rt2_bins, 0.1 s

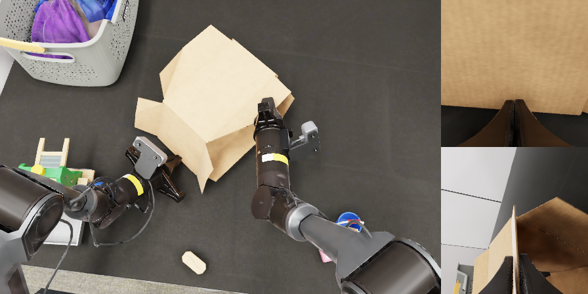R 459 -66 154, 97 9 -21, -18 -27 -94, 3. L 363 124 17, 67 -48 -57, -57 -82 1, 0. Camera 85 -12 854, 36 4 -93, 12 -99 0

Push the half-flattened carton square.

0 126 130 128 128 128 128 255 128 128 128 128 128 128 255
